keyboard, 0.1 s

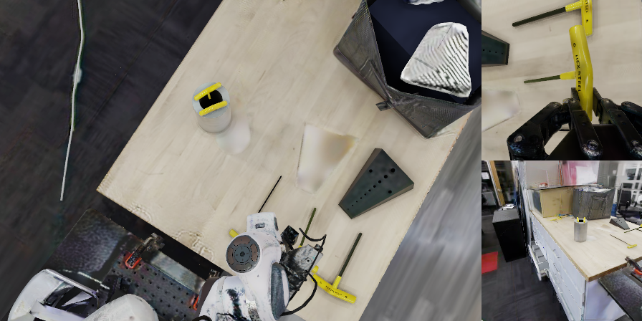R 107 1310 36, 32 95 4, -61 24 -75, 22. Camera 1435, -1 98 20, 100 1 0

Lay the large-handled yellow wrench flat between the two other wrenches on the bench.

> a5 f12 s6 k1 j1 x22
